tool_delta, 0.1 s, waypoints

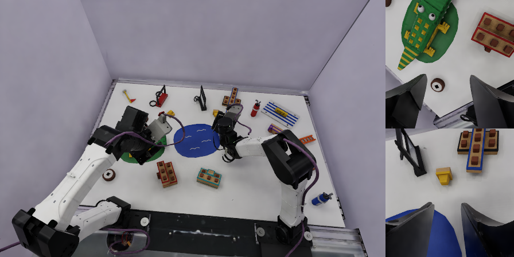R 159 802 592, 7 30 95, 97 21 -14, 39. L -168 686 369, 19 87 46, 63 25 -73, 66. Camera 882, 2 83 56, 100 -3 0

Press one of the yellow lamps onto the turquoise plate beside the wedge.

R502490526497515491499 L510481484511514490501
